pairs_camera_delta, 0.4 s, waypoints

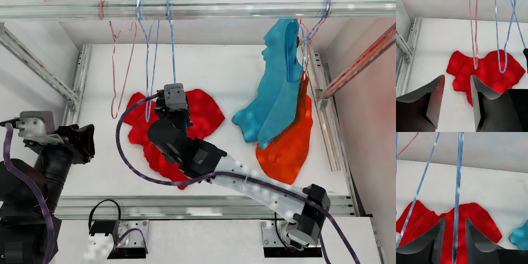R -64 -87 657, -8 -86 50, 100 -9 1, 28. L -270 -8 525, 3 -83 55, 100 -1 -6, 36. Camera 900, 1 -35 -94

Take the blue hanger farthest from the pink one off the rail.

R: position x=-1 y=-14 z=-9 rotation rx=+1.3 ry=-1.7 rz=+0.4 grip=-1 | L: position x=-17 y=+16 z=+55 rotation rx=-6.5 ry=+1.3 rz=+19.0 grip=+1
